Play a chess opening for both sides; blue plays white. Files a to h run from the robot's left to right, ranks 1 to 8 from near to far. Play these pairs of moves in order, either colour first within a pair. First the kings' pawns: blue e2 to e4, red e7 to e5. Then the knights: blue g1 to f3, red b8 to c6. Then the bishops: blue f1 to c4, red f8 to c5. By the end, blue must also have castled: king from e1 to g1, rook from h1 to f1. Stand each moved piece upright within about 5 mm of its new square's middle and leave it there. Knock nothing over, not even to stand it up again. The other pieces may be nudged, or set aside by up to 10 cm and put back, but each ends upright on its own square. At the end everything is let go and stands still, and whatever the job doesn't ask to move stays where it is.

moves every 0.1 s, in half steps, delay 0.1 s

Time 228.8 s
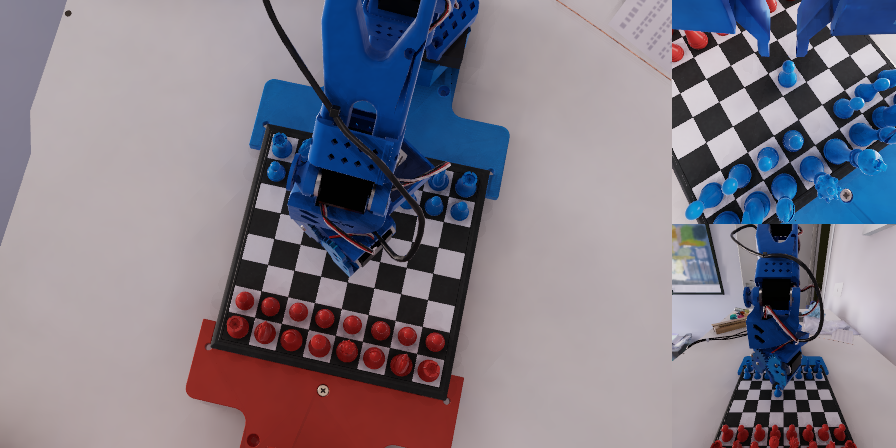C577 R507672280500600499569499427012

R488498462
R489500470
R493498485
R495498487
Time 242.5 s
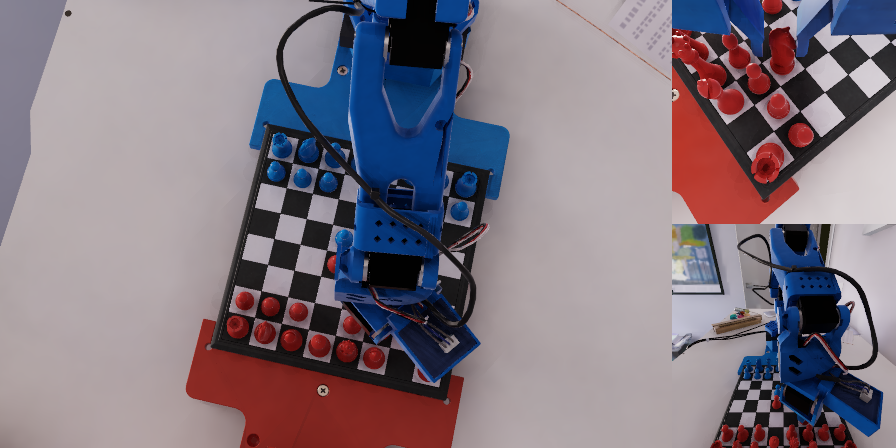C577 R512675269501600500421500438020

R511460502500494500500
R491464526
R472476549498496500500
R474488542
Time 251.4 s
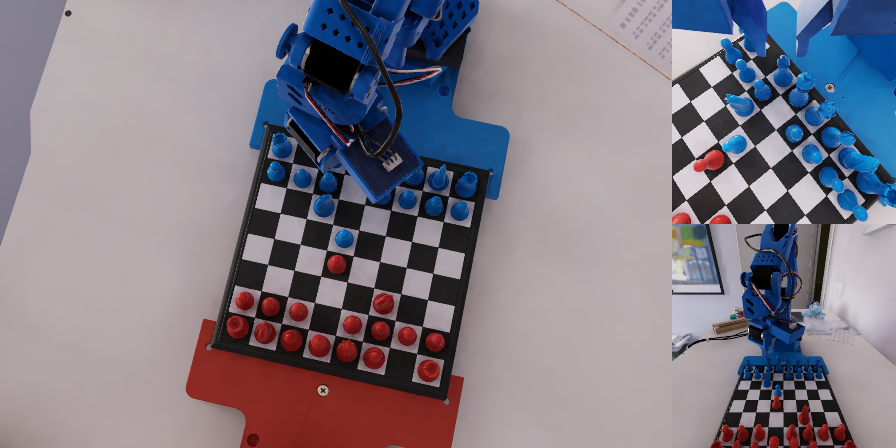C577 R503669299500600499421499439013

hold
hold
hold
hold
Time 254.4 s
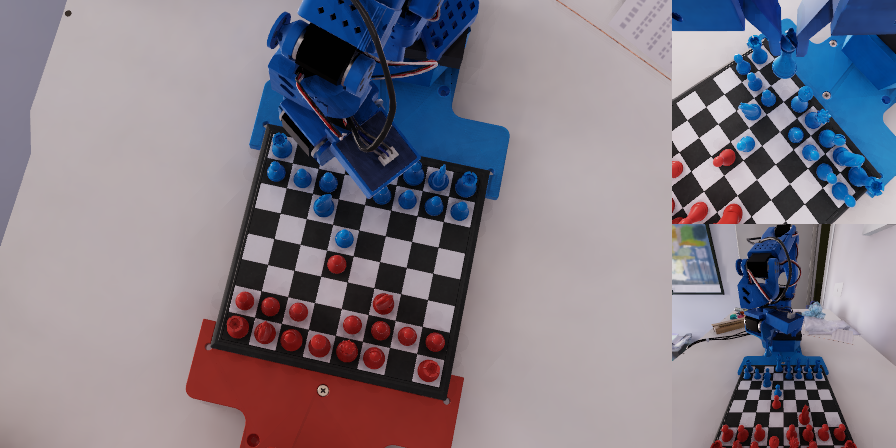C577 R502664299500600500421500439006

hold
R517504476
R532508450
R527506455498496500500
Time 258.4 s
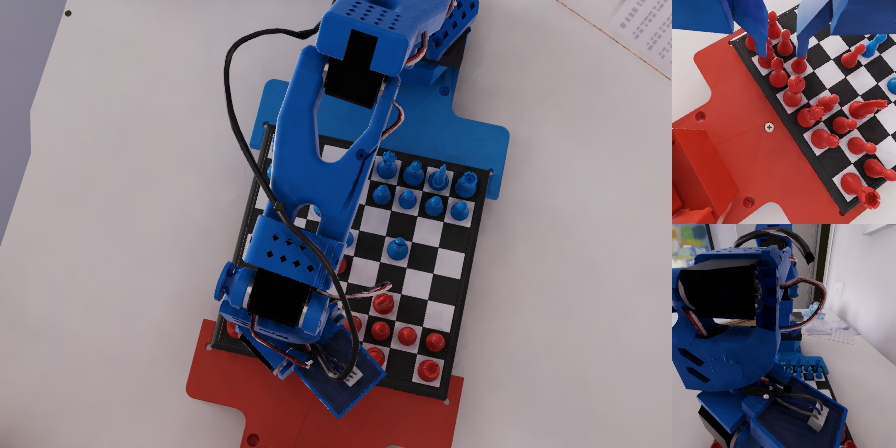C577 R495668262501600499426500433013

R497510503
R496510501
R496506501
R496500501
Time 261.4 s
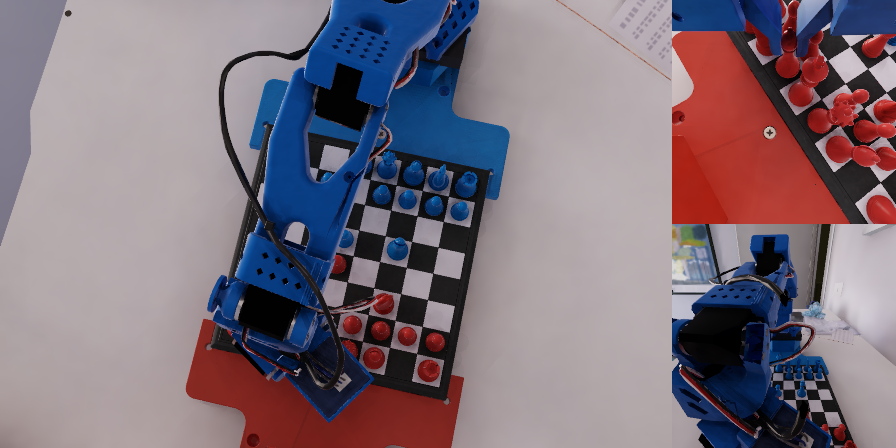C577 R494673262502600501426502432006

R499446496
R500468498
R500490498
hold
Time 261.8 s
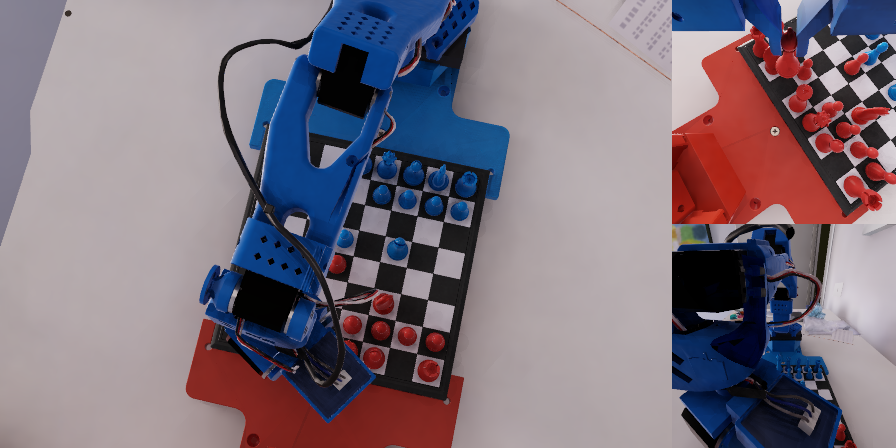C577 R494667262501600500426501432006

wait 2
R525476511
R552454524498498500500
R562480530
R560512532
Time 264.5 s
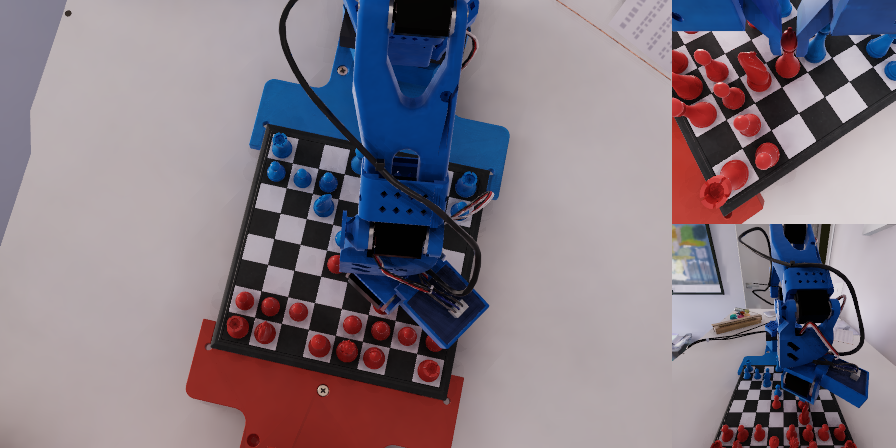C577 R513675274500600500428500431006

hold
R500500500500500500514
R500500500500500500509
R501478504502498500505
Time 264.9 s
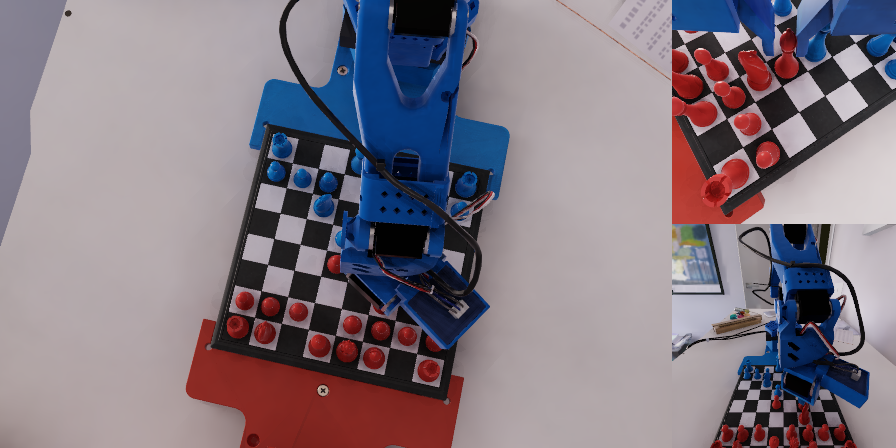C577 R513675274500600499428500431015

R503456503
R494460530
R483472555502502500500
R486486548
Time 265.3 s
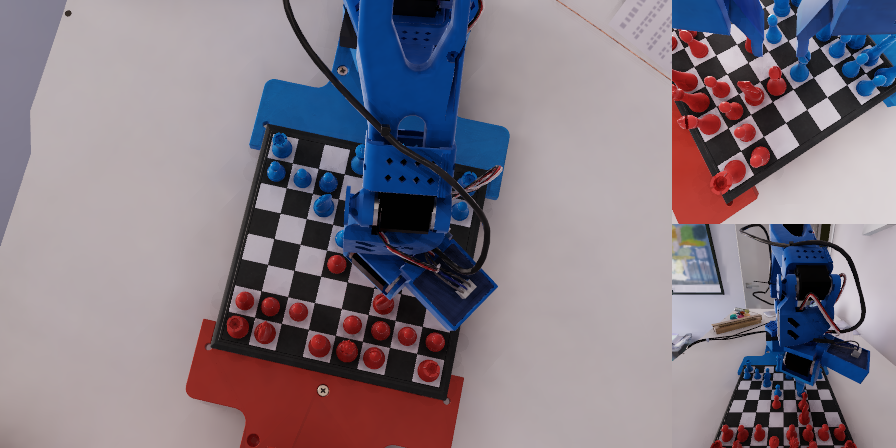C577 R513668280500600500427501431015

R485492544498502500500
R485494552
R487496544498498500500
R491496533
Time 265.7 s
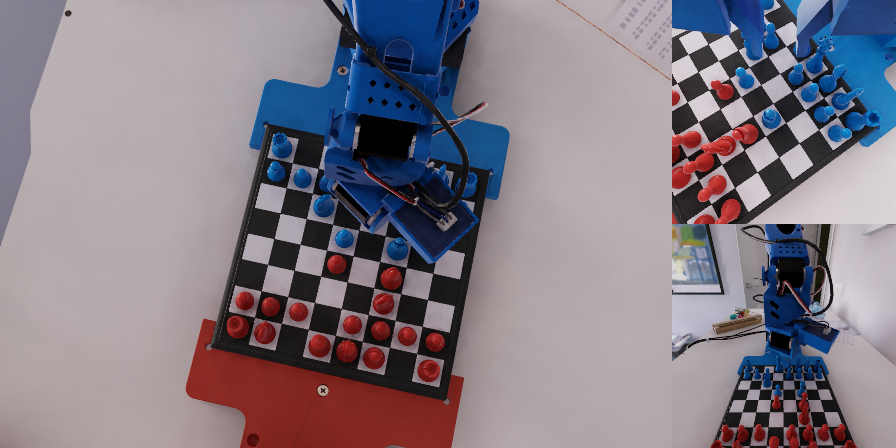C577 R510667290500600501427501432015

R492498528
R493498524
R494498520
R496500517502500500500
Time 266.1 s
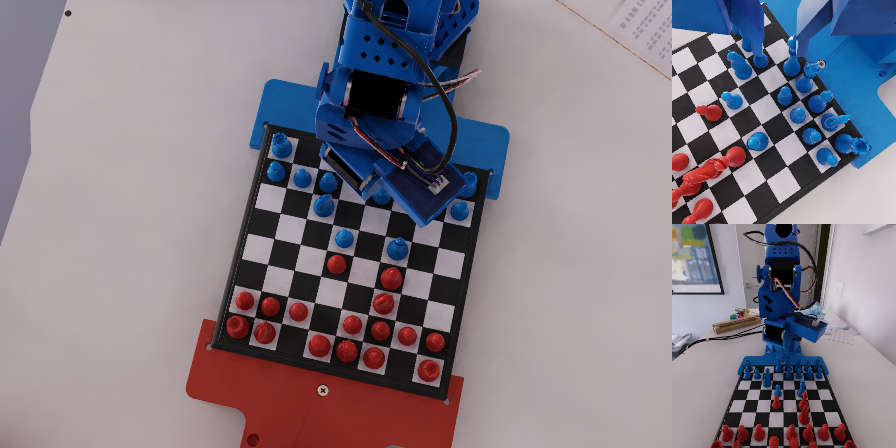C577 R509666294500600499427499432015

R498500517
R498500517
R496500517
R496500517
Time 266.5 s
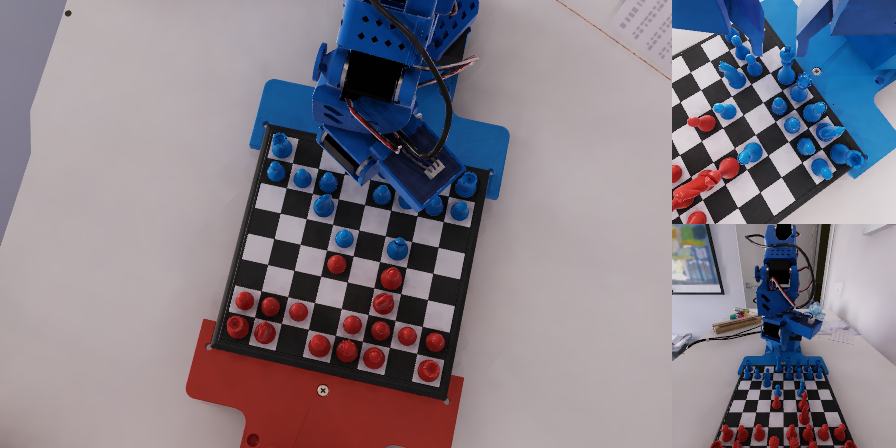C577 R508667297500600499426499433015

R498498511
R499498506
R501500504
R501500504
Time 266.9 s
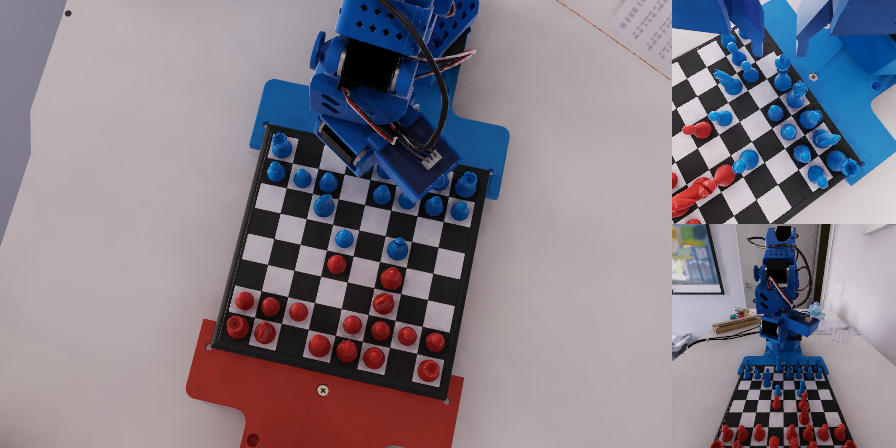C577 R508667298500600499426499433015

hold
hold
R500508502
R498518502
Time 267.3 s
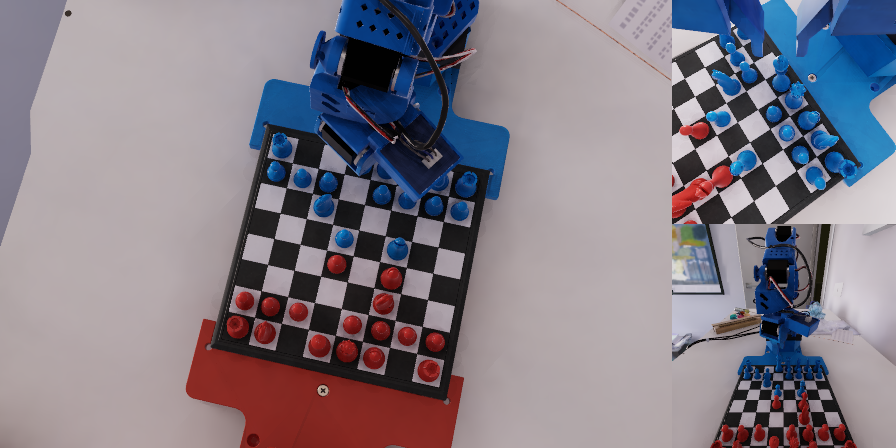C577 R508667298500600500426500432015

R498526500
R498528498
R498518498
R497508495
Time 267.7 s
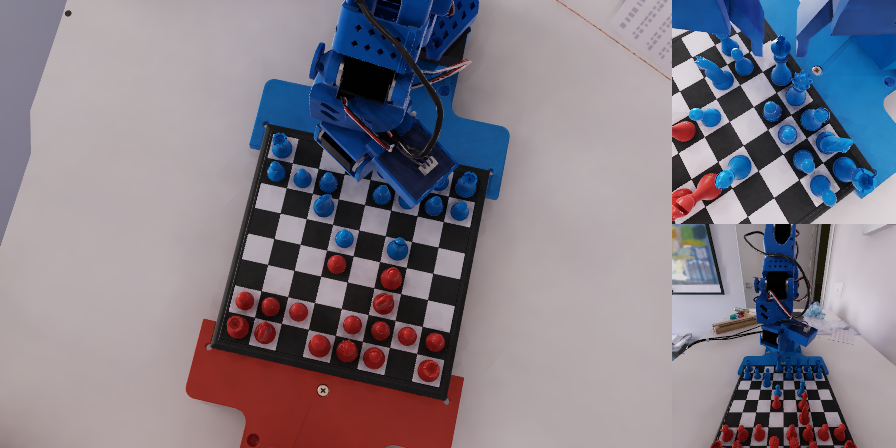C577 R508672298500600500427500432015

R494506491
R494502493498500500495
R496498493496500501495
R499500494496500501495
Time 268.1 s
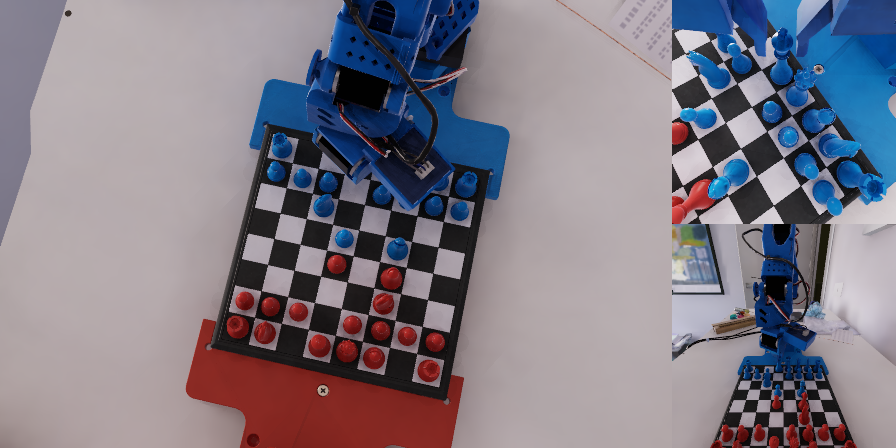C577 R508672298501600501427501432011

R499500494496500501495
R497498495498500500495
R499498496498500500495
R500500498498500500495
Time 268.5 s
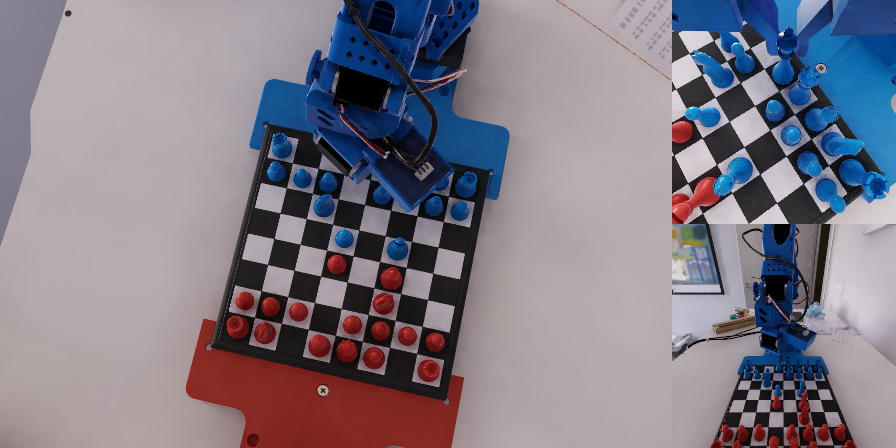C577 R508672298500600500427500432007

R500500500500500500495
R500486498500500500507
R500474500
R500482498
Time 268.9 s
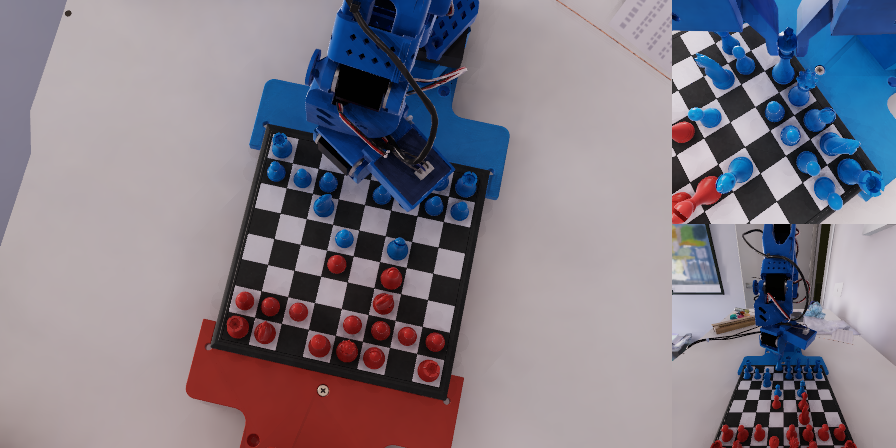C577 R508670298500600501427501432007

R500494500
hold
hold
hold
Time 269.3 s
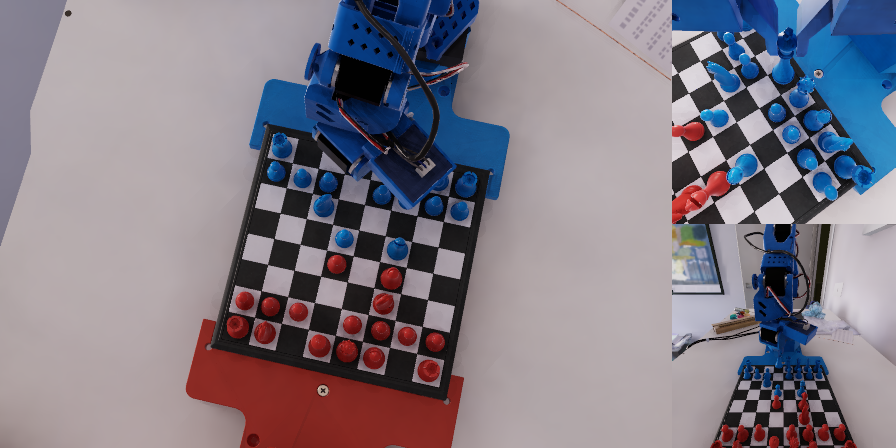C577 R507669298500600500427500432007

R479500509502506500500
R464500512502508500500
R471500508502508500500
R477504507502506500500
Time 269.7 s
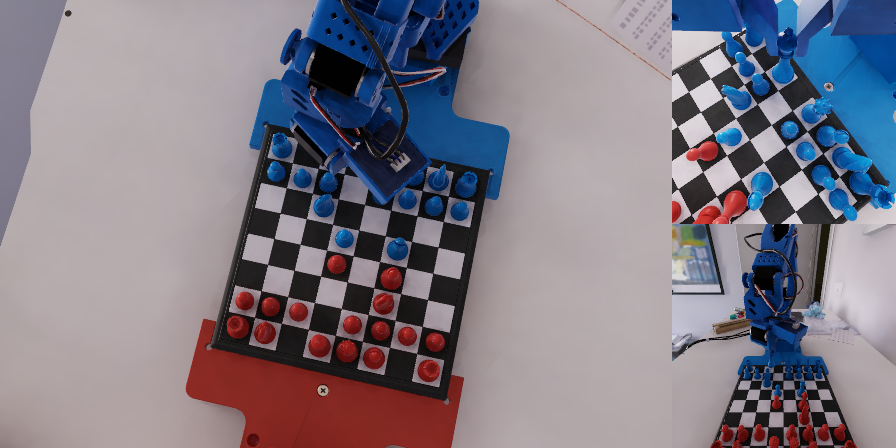C577 R502669299500600499424500435007

R477506507500506500500
R478504505
R480504500497504503500
R484504499
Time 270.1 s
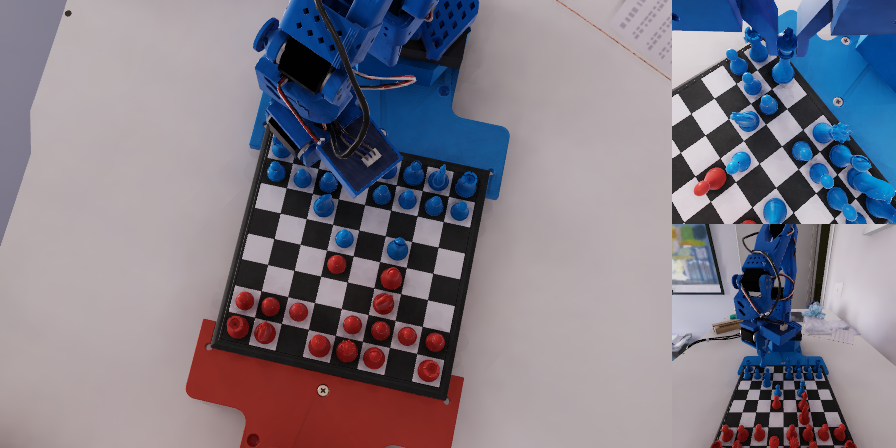C577 R498670300501600500421501438007

R488502501
R494508501
R500512502500502500500
R503512503
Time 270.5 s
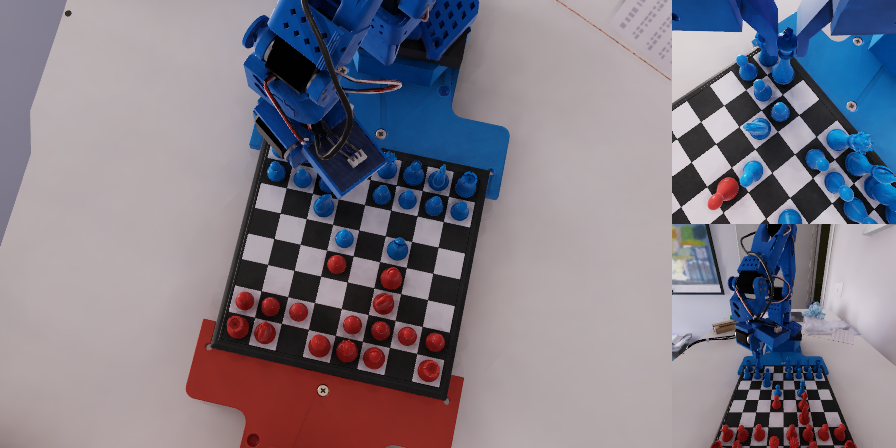C577 R497671300500600499421499438007

R503508503
R500504500
hold
hold
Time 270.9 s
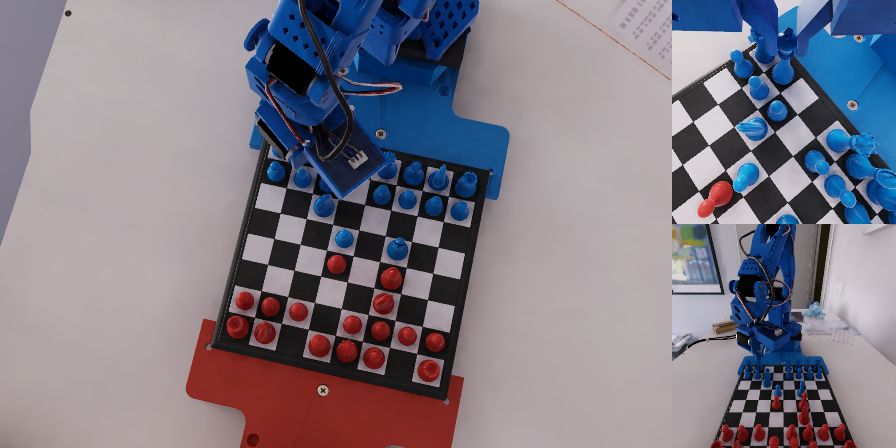C577 R497672300500600500421500438007

hold
hold
hold
hold
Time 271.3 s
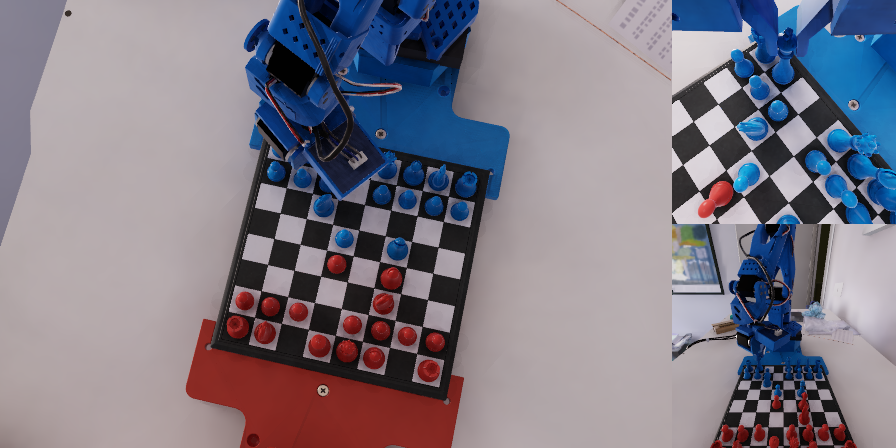C577 R497672300500600499421500438007

R500500502500500500514
R500500502500500500508
R502478500500498500500
R505458497498496500500
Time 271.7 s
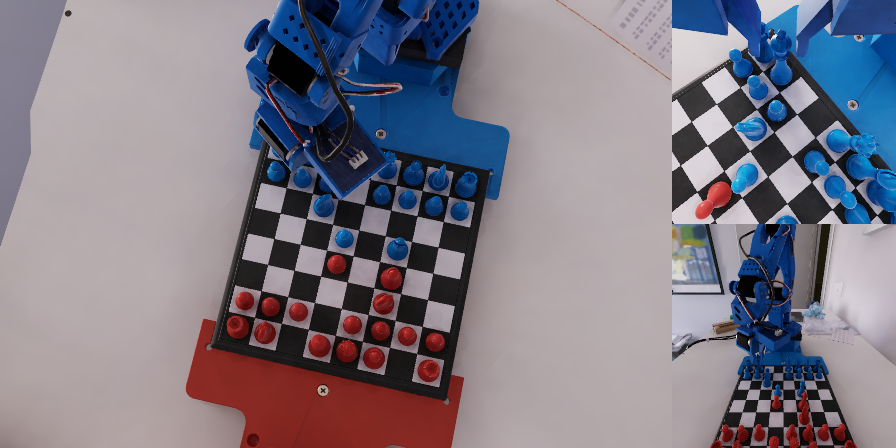C577 R497671301501600500421501438016

R494454499498500500500
R478456503
R474486504
R478514503
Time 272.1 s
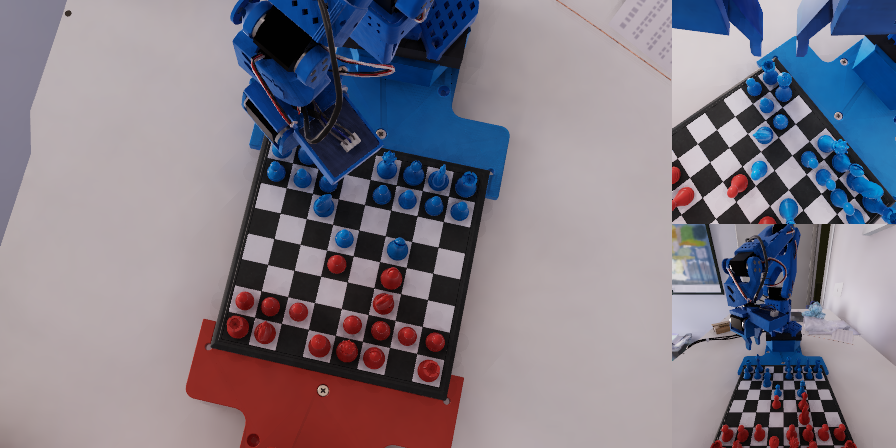C577 R494664301500600499421500439016

R484518501
R492516502
R496516501
R500514502
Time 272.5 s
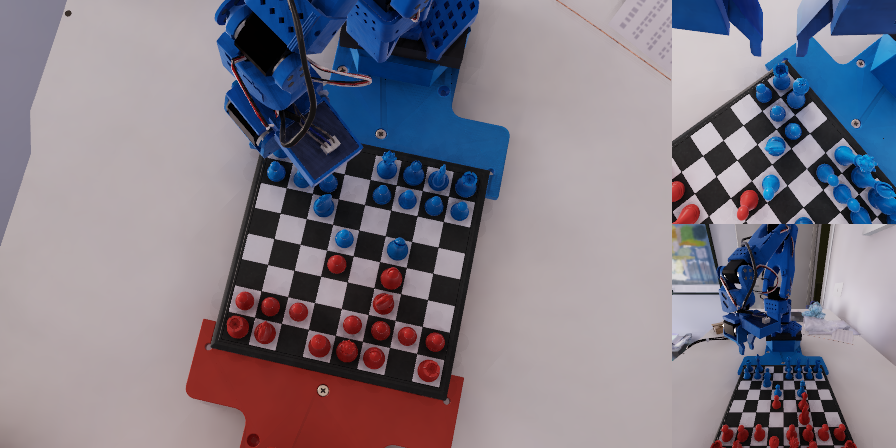C577 R492667301499600499421498439016

R501514504
R498514502502500498500
R501514504
R500510502
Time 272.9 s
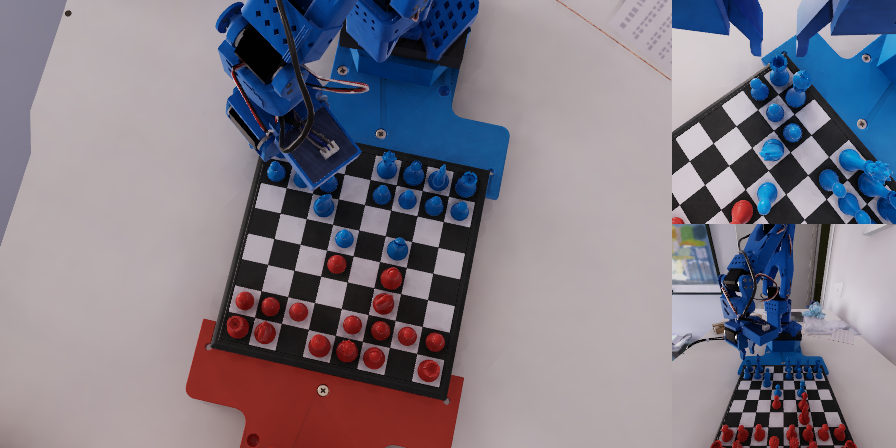C577 R492670301500600499420500439016

R500506502
hold
hold
hold
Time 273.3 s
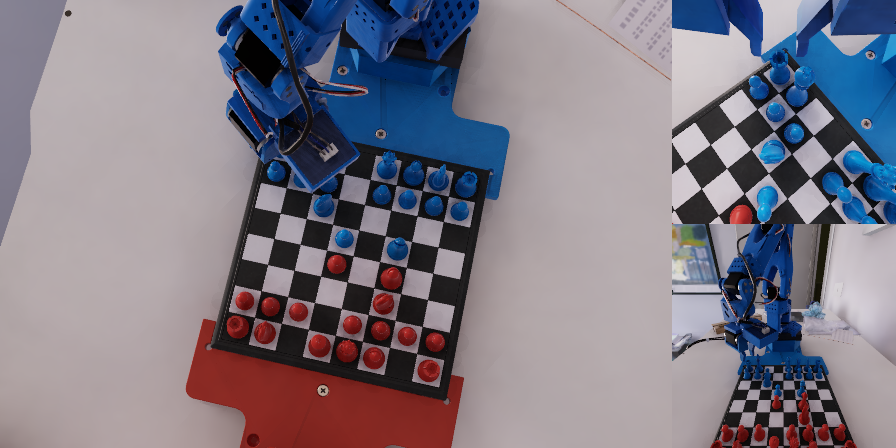C577 R492671302500600500420500439016

R500508502
R500516500
R500518498
R495514495500498500500
R495510495
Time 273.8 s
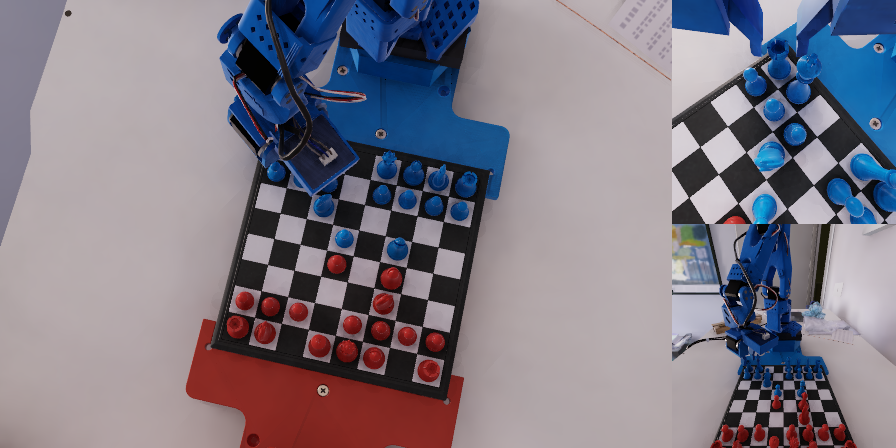C577 R492675302501600500421501439016

R493506495
R495502497498500502495
R497500497498500502495
R498498498500500500495
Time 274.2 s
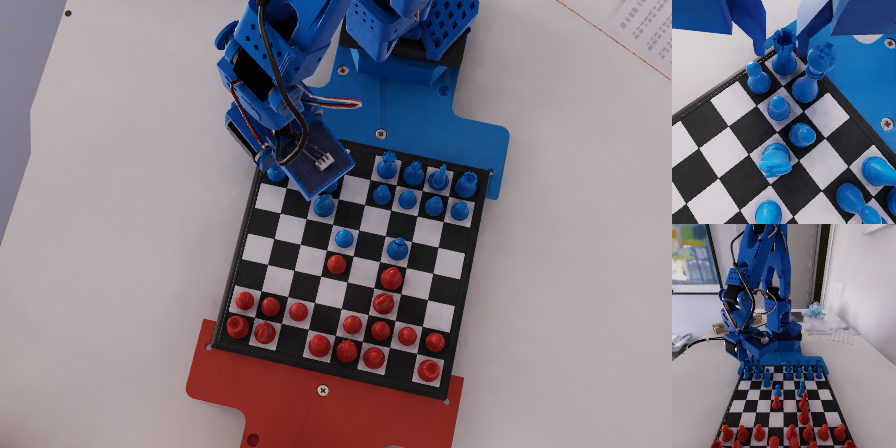C577 R491676301500600500421500439012

R500498498500500500495
R500500498500500500495
R500498498500498500495
R500498500500500500495
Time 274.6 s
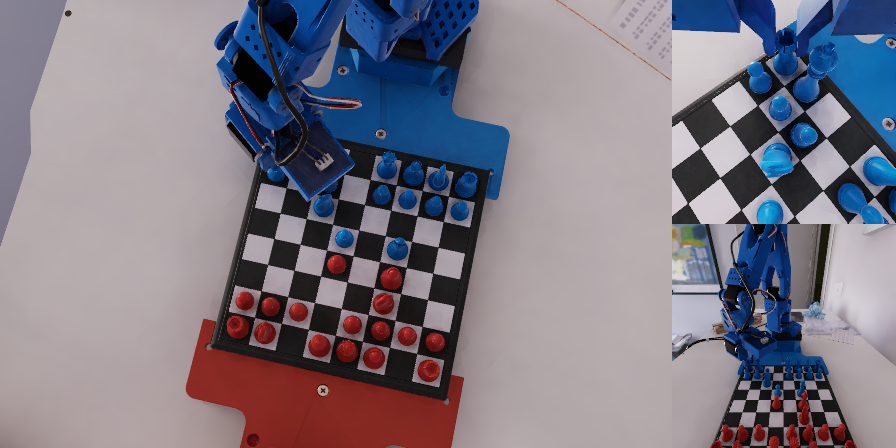C577 R491676301500600499421500439009

R500500498498500500495
R500486500500500500507
R500472500
R500450500
R500434500
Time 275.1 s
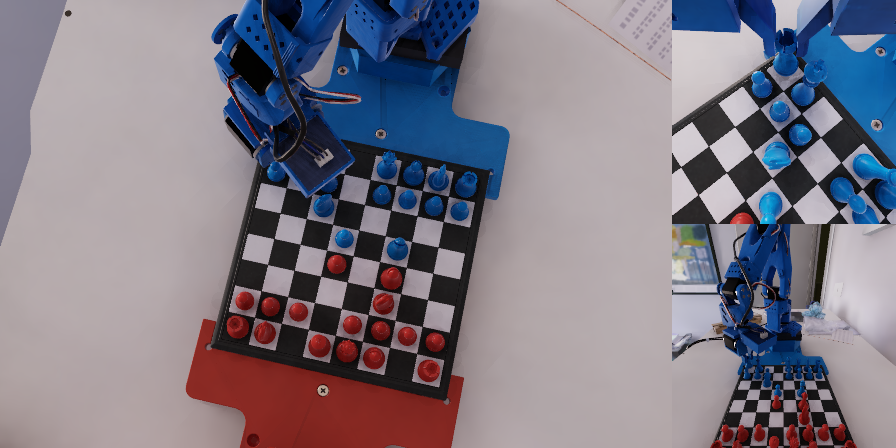C577 R491670301501600500421501439009

R498460498
R498490498
hold
hold
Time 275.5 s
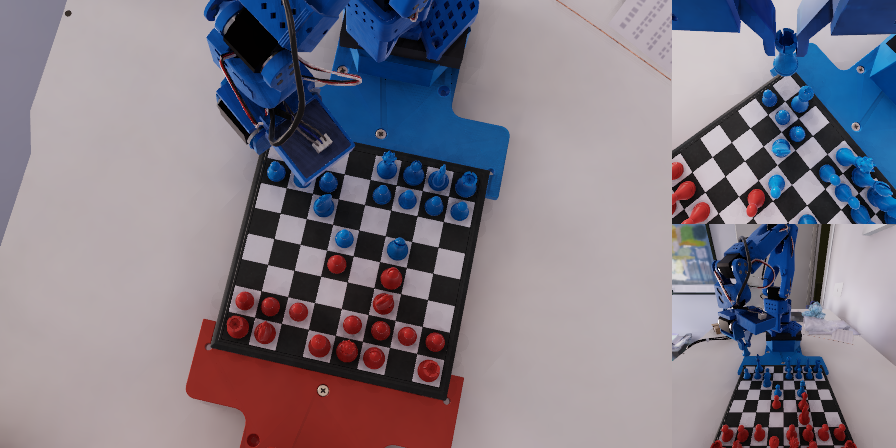C577 R491665301500600499421499439009

R522488497
R543476493502496498500
R550486493
R548500496
R535526499
